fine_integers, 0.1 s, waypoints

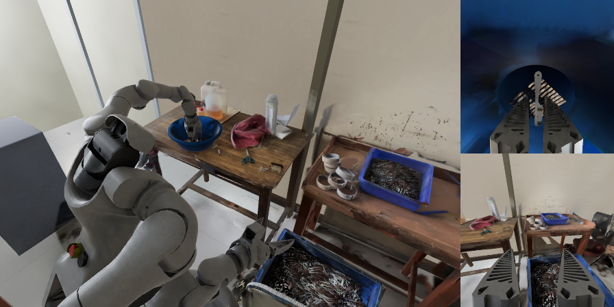R 341 -255 142, 94 1 -34, 1 -100 0, 119. L 622 566 39, 25 25 -94, -70 71 0, 37. Camera -147 -498 850, 59 57 -58, 70 -72 0
34134,-25507,14214,-25696,-56,-17995,11924,62219,56555,3919,-10683,25937,1952,3715

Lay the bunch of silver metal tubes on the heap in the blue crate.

34134,-25508,14213,-25696,-56,-17995,11924,61397,56054,12277,-10736,25946,1970,3840
